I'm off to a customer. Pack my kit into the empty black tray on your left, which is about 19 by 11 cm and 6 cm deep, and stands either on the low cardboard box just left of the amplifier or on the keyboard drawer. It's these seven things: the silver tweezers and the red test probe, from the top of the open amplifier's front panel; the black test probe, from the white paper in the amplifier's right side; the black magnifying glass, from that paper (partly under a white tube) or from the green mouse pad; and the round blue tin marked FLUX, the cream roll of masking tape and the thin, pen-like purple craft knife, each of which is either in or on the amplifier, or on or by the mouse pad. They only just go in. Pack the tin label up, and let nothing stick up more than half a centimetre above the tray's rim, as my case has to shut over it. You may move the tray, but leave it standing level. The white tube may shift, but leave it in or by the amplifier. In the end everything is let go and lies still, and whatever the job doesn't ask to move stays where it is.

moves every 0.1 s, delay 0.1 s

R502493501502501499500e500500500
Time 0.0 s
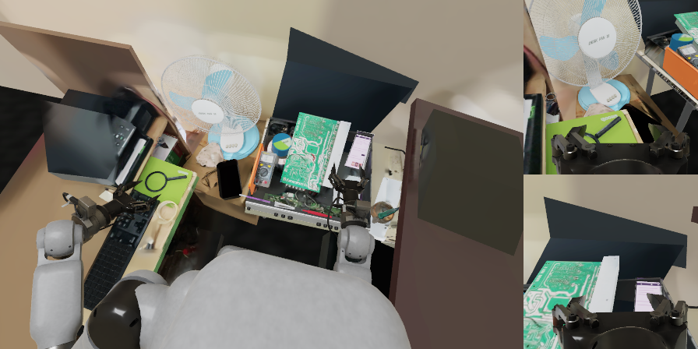C569 R580718342511528595599501488088e553713183 L406722322547558567582500443089e390678184

R508473503507503498500e500500500
R514446503514505496500e500500500
R520419500522507494500e500500501
R524399492527509493500e500500501
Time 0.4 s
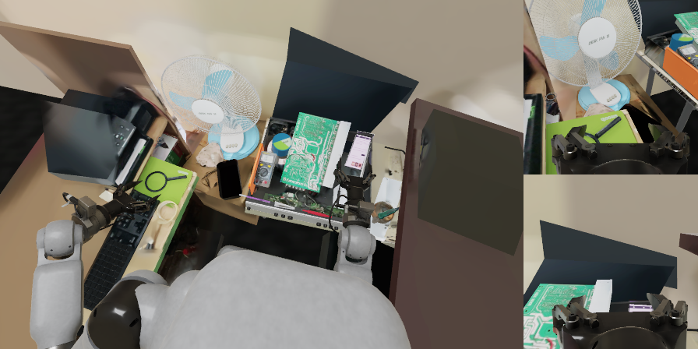C569 R587693342521503598598498479088e553713183 L406722322547558567582500443089e390678184

R525385480531511493500e500500501
R523376465535512494500e500500501
R519375449536511495500e500500501
R516381435536510496500e500500501
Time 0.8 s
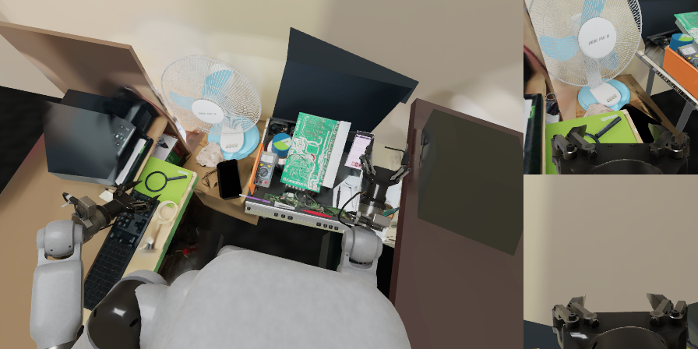C569 R595649329533460585594503465088e553713183 L406722322547558567582500443089e390678184

R512392425536510497500e500501502
R508409421534508499500e500501502
R504427424531506500500e499501502
R503445432526505501500e499501502
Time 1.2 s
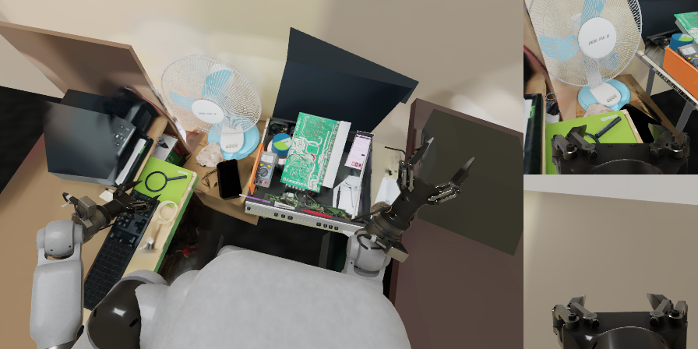C569 R599610298541424551589521460088e553713183 L406722322547558567582500443089e390678184

R501463448519503501500e499500501
R500479468511502500500e500500500
R501492487504501500500e499500500
R501498497
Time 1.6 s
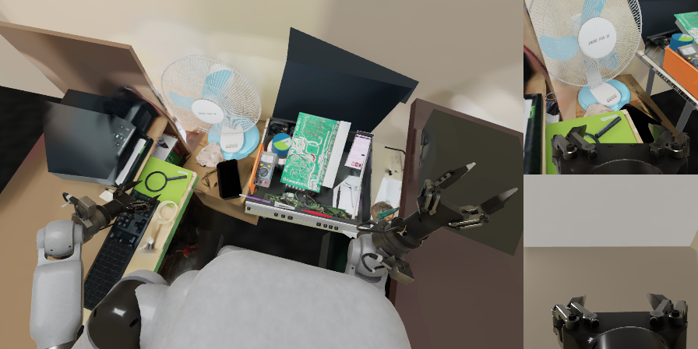C569 R599600284543417535588529461088e553713184 L406722322547558567582500443089e390678184

hold
hold
hold
L501501501498496498460
L502503502496492496460
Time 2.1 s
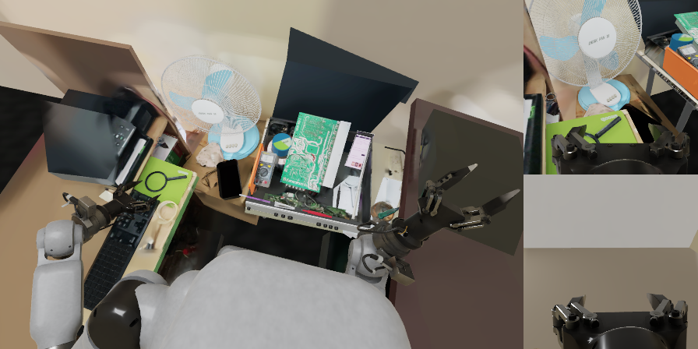C569 R599600283543417535588529461088e553713184 L406722322546559567583498445078e392679184

L506503504495489493460
L507503506495487491468
L507504506494486491480e507504498
L507504506494485490490e499496497
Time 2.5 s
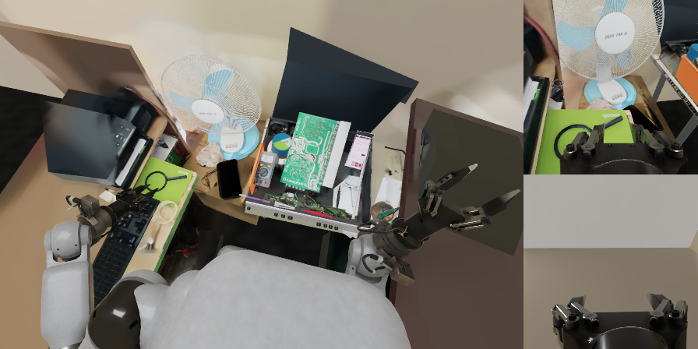C569 R599600283543417535588529461088e553713184 L407724325539559570591484463028e394681183

L508506504493486491500
L507507503492486491500
L507508502491487491500e472469502
L507509501491487491500e478477505
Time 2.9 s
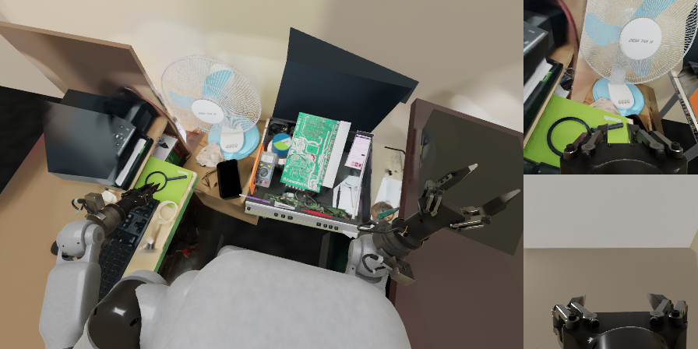C569 R599600283543417535588529461088e553713184 L409725328532561572593467487027e390676183

L507508502491487491500
L507507504492487491500
L506505506493486491500e495504510
L506504506492486490500e494504511
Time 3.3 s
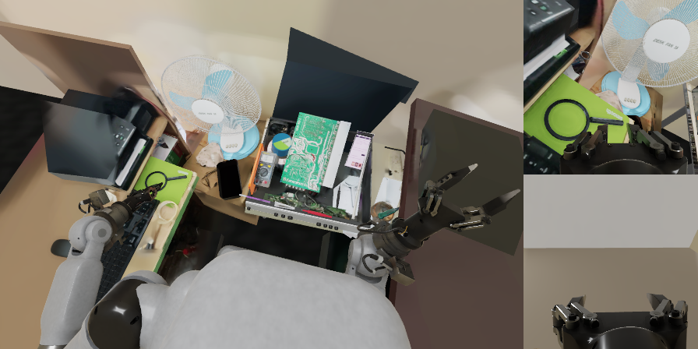C569 R599600283543417535588529461088e553713184 L410729329525566570588454511027e386674186

L506505506492487491500
L505504507493486492500
L506503507493486491500e488499516
L506503507492486491500e479490520
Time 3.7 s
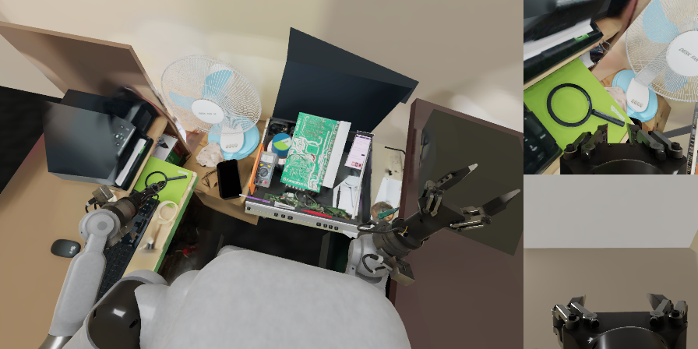C569 R600600283543417535588529461088e553713184 L411731331520571567576445535027e384677191

L504507504490486493500
L505506506491486492500
L506504508492486492500e492506523
L503505508492486493500e492505524
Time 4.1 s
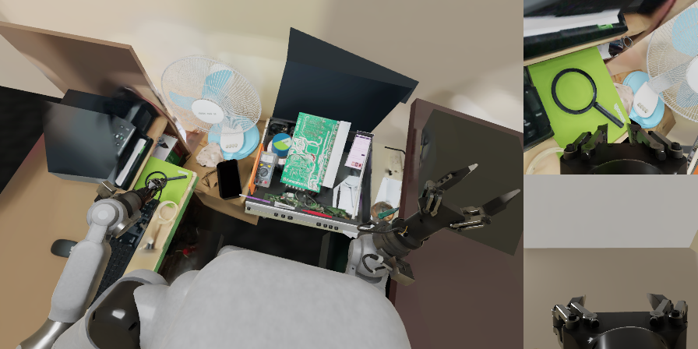C569 R600600283543417535588529461088e553713184 L412734333515578560559444558027e380678200

L503507506491486493500
L503507507491485493500
L503506508491485494500
L503506508491485494500
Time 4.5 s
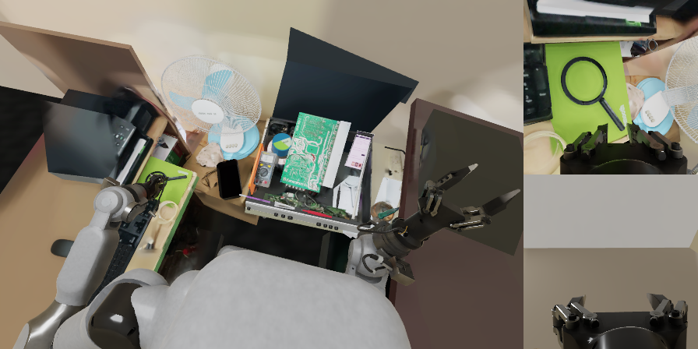C569 R600600283543417535588529461088e553713184 L412737335510585552538449577027e378681210

L502506508491485495500
L502506507490485495500e491499534
L503506507490485495500e487491536
L500506507490485497500
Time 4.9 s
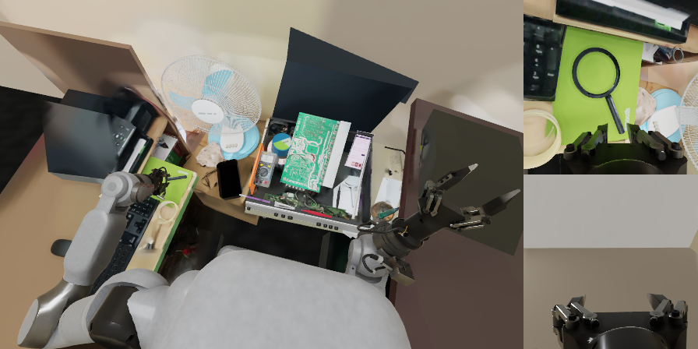C569 R600600283543417535588529461088e553713184 L413740337506591541515459590027e376683222

L500504505494491498500
L501503505495493498500e488484521
L500505503494491498500e485479524
L497504505494491500500
